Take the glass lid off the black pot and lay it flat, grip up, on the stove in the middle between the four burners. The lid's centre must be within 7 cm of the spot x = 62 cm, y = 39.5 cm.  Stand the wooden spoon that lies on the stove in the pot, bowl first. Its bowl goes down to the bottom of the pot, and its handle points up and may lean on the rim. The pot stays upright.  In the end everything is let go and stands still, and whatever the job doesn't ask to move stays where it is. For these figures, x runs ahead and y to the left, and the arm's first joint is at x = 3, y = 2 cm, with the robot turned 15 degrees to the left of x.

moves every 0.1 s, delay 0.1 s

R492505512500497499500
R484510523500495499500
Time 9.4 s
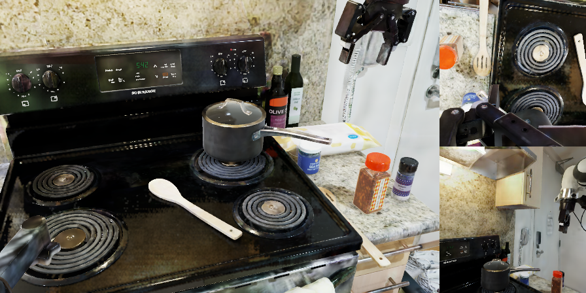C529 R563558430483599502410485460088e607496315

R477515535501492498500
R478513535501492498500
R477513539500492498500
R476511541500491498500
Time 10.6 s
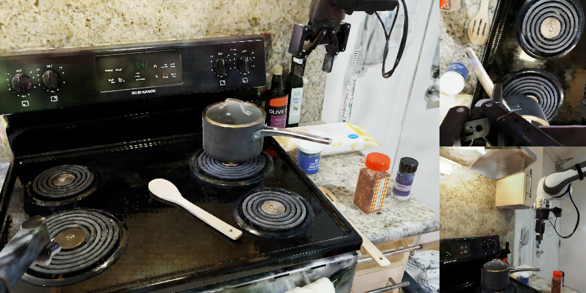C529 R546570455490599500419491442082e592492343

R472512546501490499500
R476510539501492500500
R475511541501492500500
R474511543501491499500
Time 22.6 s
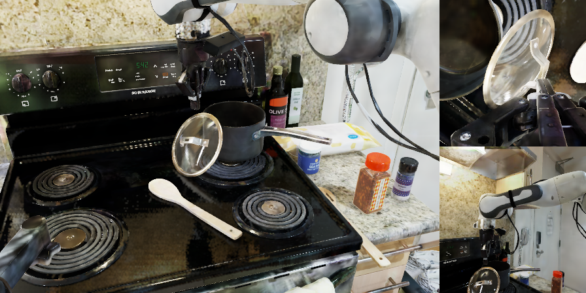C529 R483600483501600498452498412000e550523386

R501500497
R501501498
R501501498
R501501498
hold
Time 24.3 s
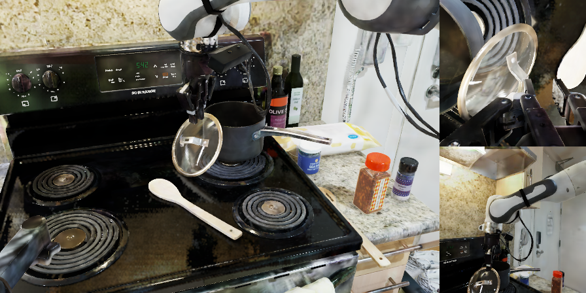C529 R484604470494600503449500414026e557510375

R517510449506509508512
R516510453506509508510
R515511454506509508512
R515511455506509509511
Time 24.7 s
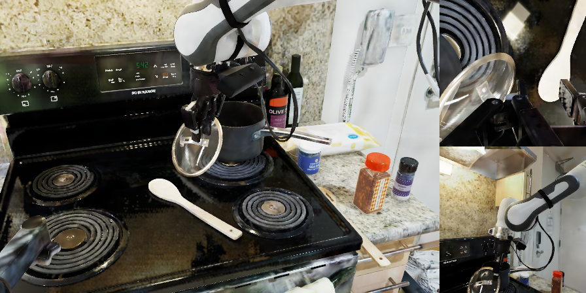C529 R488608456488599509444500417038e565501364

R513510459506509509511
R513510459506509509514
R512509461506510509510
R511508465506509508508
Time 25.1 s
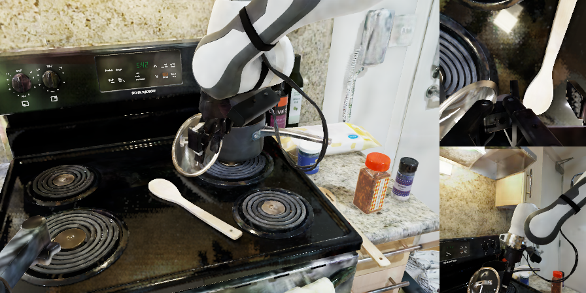C529 R491613442482597514440500420056e572496356

R508503476505508506500
R506501481504507506509
R504500487504507506509
R502500490504507506507
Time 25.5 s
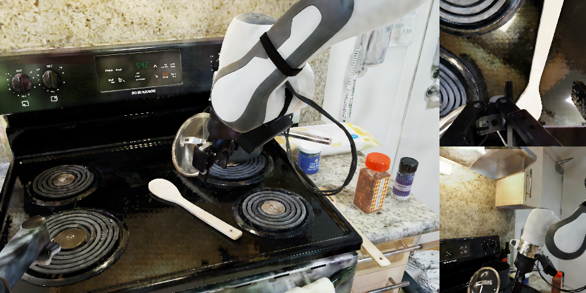C529 R494617432478596519437501423066e577494350

R501500492503506505500
R500498494503506504500
R499497497502505504500
R498496499502505504500
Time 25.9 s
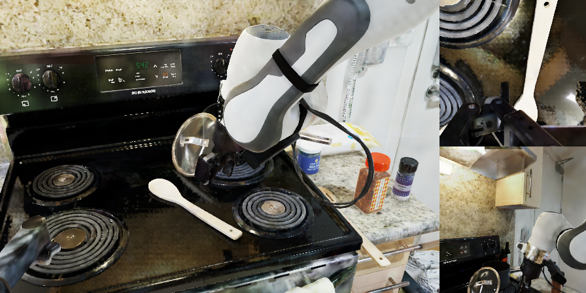C529 R496620427476595522435501424069e579493348

R498496500502505504500
R497496500502506504500
R497495501502505504500
R496494504501505504500
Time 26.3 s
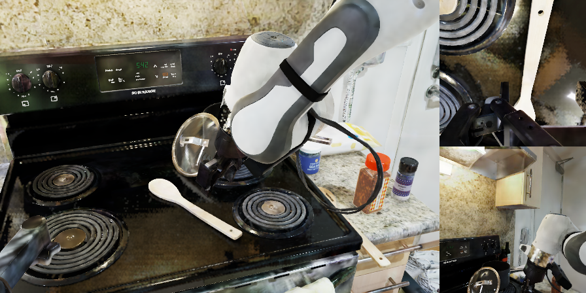C529 R496621424475594523434501425069e580493347

R496493507501504503500
R495492509501504503500
R494492509501504503500
R494492509501504503500
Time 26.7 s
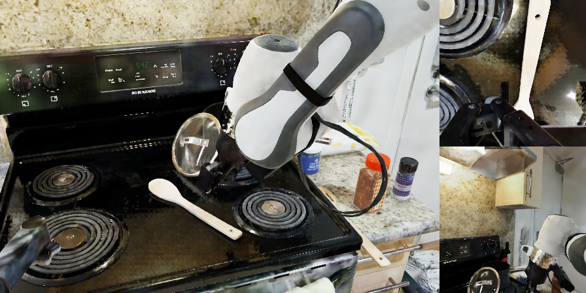C529 R497621423474594524434501425069e580493346

R495493508500504502500
R497495507
R497497506
R499499505
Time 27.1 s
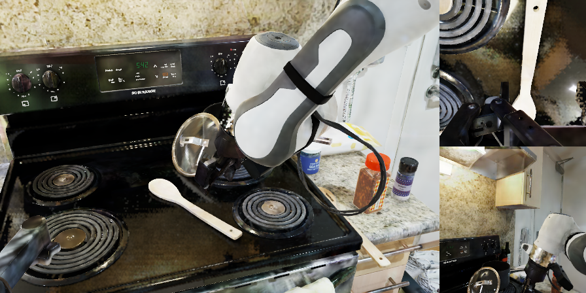C529 R495619424473593525431500427069e581493346

R500501504
R500502502
R500503501
R500503500
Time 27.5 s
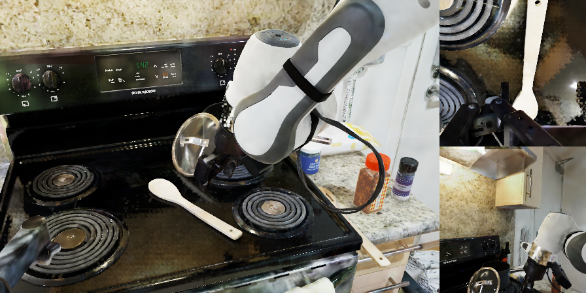C529 R495618426472593526431500428069e581493346

R500503500
R500503500
R500502500
hold
hold
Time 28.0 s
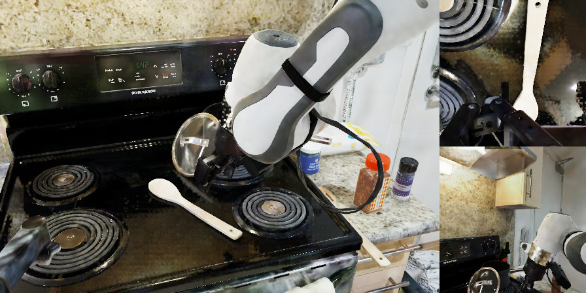C529 R495619426473593525431500428069e580493346

hold
hold
hold
R499515499500500500489
R498530499500500500489
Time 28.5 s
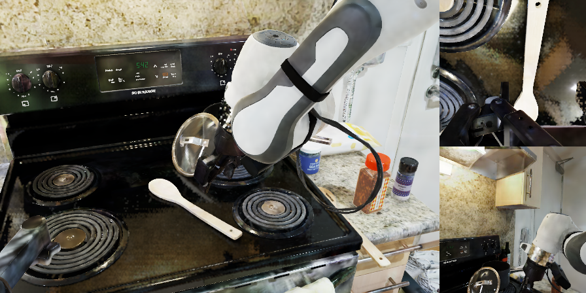C529 R495619426473593525431500428068e580493347

R497541499501500500491
R495537500
R495535500501500502488
R495529499501501502488
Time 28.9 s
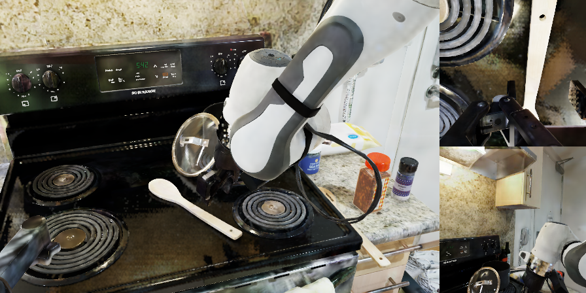C529 R496629425475594524431500428056e574495351

R495523500501501503491
R495519500502501503500
R495516500502500503500
R496513501
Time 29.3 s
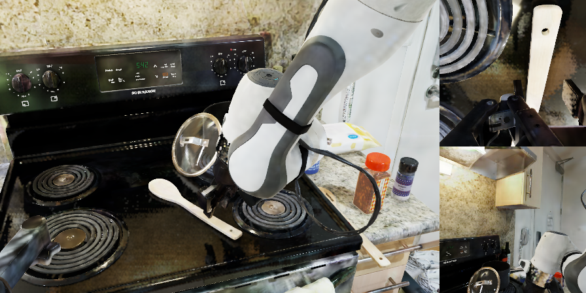C529 R495636425475594524431500428045e569497356

R496511501
R496509501
R497509502
R497509503
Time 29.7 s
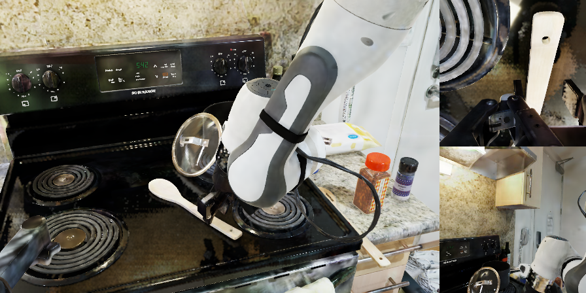C529 R495640425475594524431500428045e566499358

R497506503
R497503503
R497501503
R498499502
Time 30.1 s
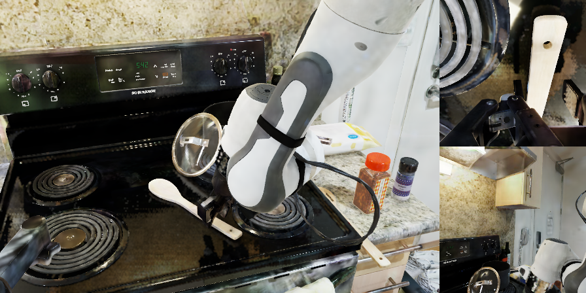C529 R495642425475594524431500428045e565500359

R498499502
hold
hold
hold
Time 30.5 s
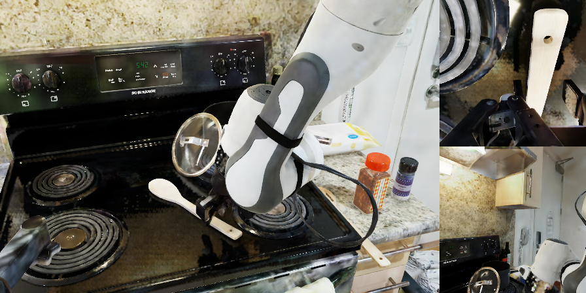C529 R494642426473593526431500428045e564500360

R502500498
R502500498
R502499498
R501499498
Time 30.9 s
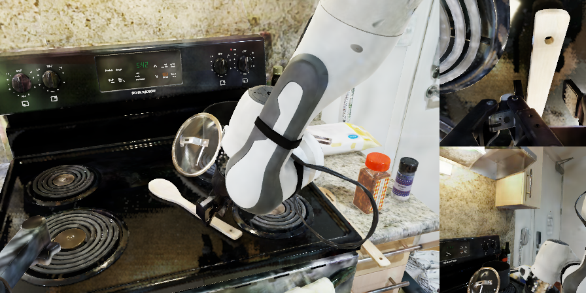C529 R494642426473593526431500428045e564500360

R501499499
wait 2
R500498499500501500460
R500498499500501500460
R500498499500501500460
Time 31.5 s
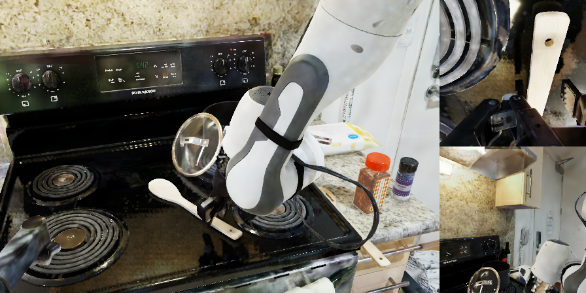C529 R494642425473593526431500428037e564500360

R500498499500501500467
R500498500500501500477
R501498500500501500477
R500498499499501500477
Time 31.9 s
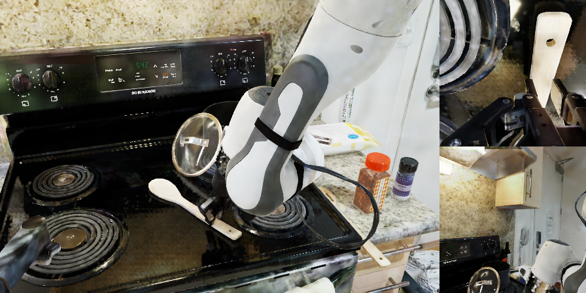C529 R494642425473593526431500428022e564500360

hold
hold
hold
hold
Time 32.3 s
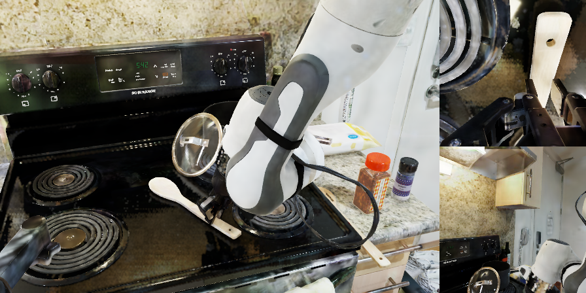C529 R494642426473593526430500428022e564500359

R501501499499500499479
R501501499499500499488
hold
hold
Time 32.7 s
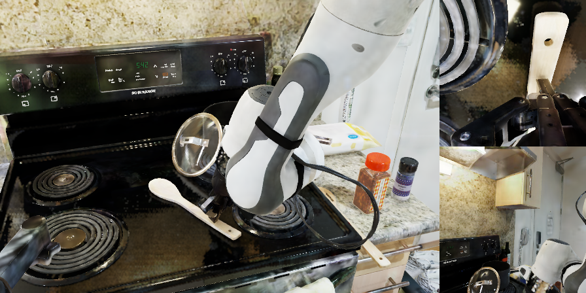C529 R494642425473593526430500428000e564500359

R500500500
hold
hold
R499500500500500500540
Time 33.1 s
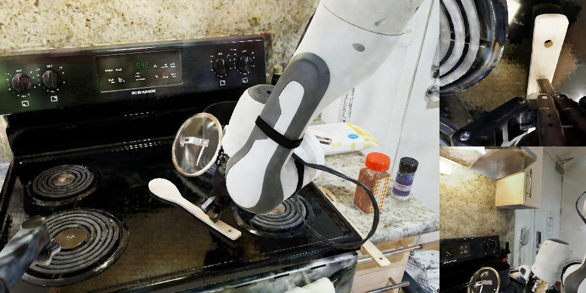C529 R494642425474593525430500428000e564500359

R499500500500500500540
R499500500500500500540
R499500500500500500533
R499500500500500500525
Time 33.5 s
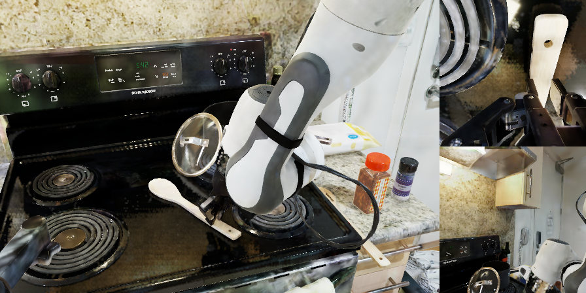C529 R494642425474593525430500429025e564500359

R499500500500500500516
R499500500500500500506
hold
hold
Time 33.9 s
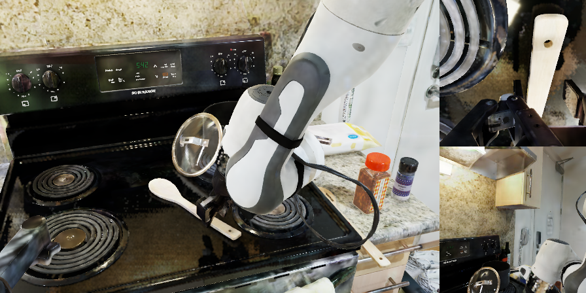C529 R494642425474593525430500429046e564500359

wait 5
R501503502
R502506502
R502508502
R502508502
R502508502
R502508502
R502508503
R501507503
R500505503
R498502503
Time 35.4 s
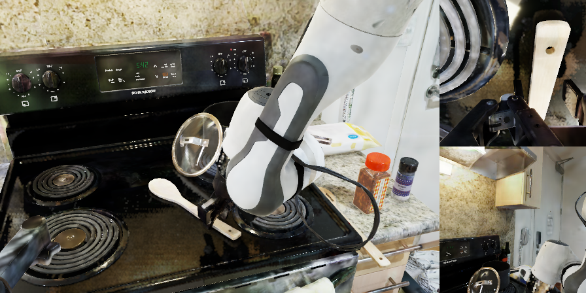C529 R495643425475594525429499429045e564500360

R497500503
R497499502
R498499502
R500499501
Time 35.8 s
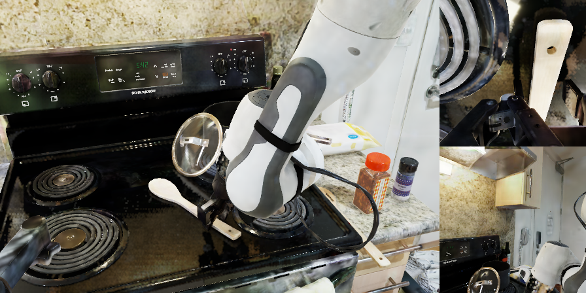C529 R495644425474593525429499429045e563501361

hold
hold
hold
R501500500500501500460
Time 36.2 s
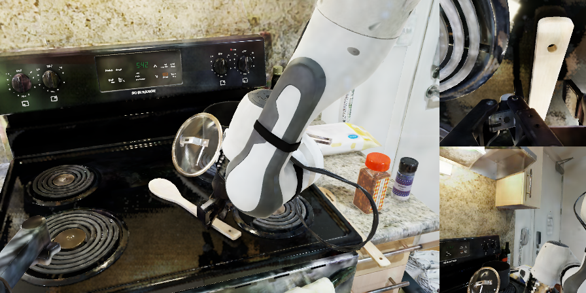C529 R494644425474593525430500429045e563501361

R501500500500501500460
R501500500500501500460
R501500500500501500467
R501500499500501500476
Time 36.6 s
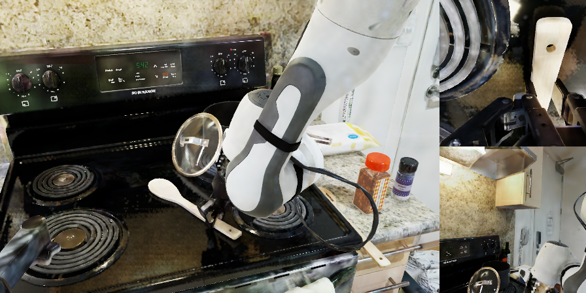C529 R495644425474593525430500429023e563501361

R500500499500501500477
R499500498500501500477
R499500498
hold
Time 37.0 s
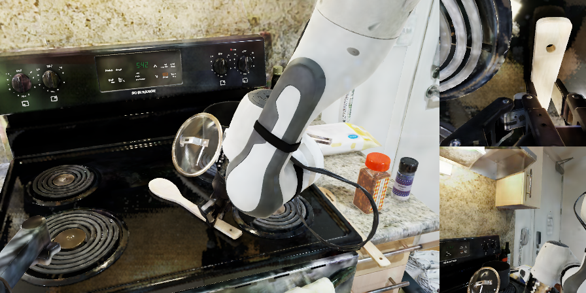C529 R495644426474593526430500429023e563501361

hold
hold
hold
hold
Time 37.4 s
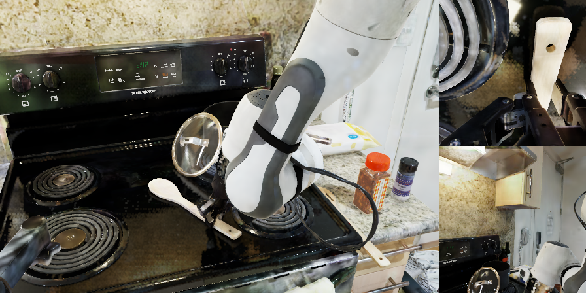C529 R495644425474593526430500429023e563501360

hold
hold
R501485499
R501470499
R505448503498502498490
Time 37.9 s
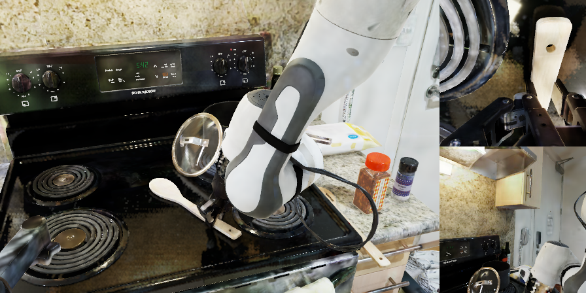C529 R494643426474593526429500430023e564500359

R510430505496503497490
R515417507494505495490
R520411509494506495490
R522411509494506494490
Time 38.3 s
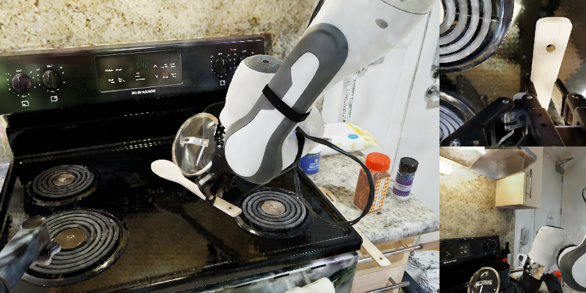C529 R495628428477594524426499433023e573496352

R524414510494506493490
R527419514494507492490
R529422520494507492490
R535430530493508491490
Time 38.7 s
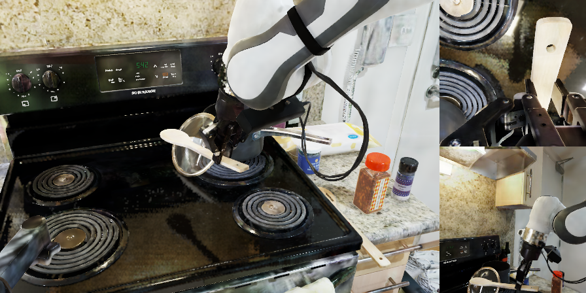C529 R499604431481597518422497438023e587492344

R539436538491508489490
R539450542491507489490
R536463544491506490490
R533474544491504490490
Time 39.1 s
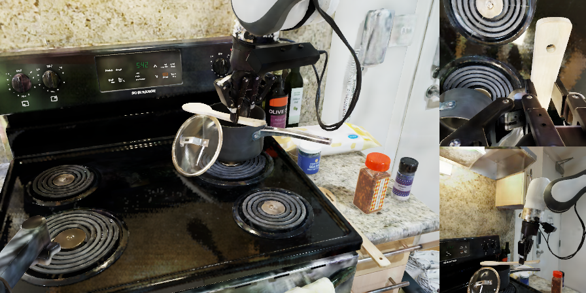C529 R509586440489599512416497446023e590492343

R522486533493502492490
R520489534492502493490
R521490535491502493490
R525488537490502493490
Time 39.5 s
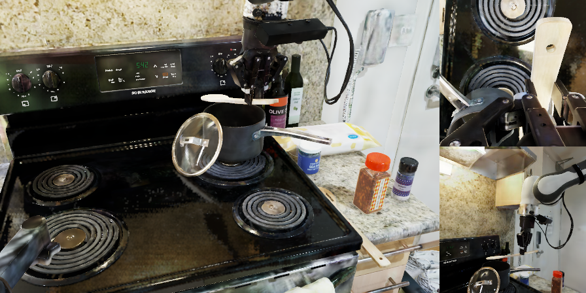C529 R516581449495600506413498451023e586493348

R522488534491501494490
R518496530492501494490
R513503524492501494490
R511508520492501495490
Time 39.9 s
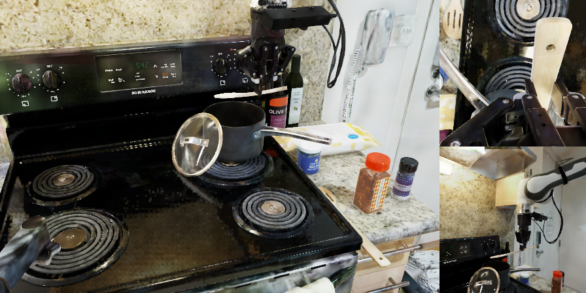C529 R522579457499600499411499455023e580495355

R510508518493500495490
R510506516494500496490
R510503514495499497490
R510501511495499497490
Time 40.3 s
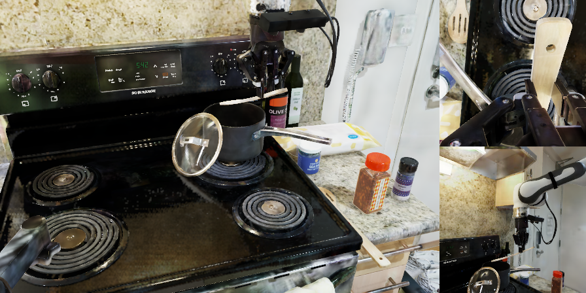C529 R524583462503600494410500457023e575497360

R510501510495499498490
R510501510495500498490
R509500509495500498490
R508499507496499498490
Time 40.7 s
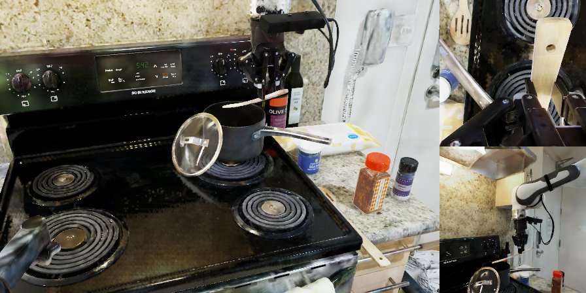C529 R525585464504600491409500458023e573498363

R507497505497498498490
R506496503497498499490
R506495502497498499490
R507495502497498499490
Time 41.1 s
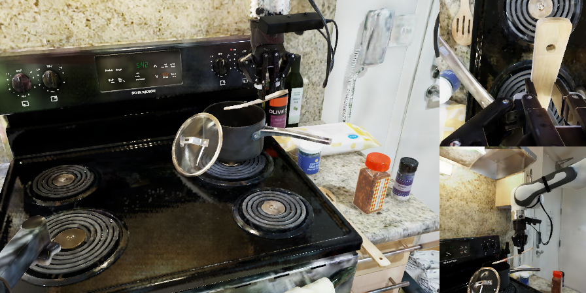C529 R525586465505599490409500458023e572499365

R506495502
R503498502
hold
hold
